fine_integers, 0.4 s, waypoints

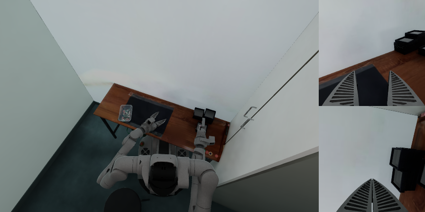R 424 -303 218, 97 -21 -14, -16 -6 -99, 0. L 497 34 100, 72 -59 -36, -67 -72 -16, 80. Camera -182 3 1397, 52 4 -85, 5 -100 -1
42422,-30338,21757,-12717,14405,-13458,0,49713,3395,9960,21622,-9886,15781,7996

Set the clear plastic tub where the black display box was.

42420,-30338,21751,-12714,14400,-13459,0,50793,12457,10075,24437,-7038,16404,6942
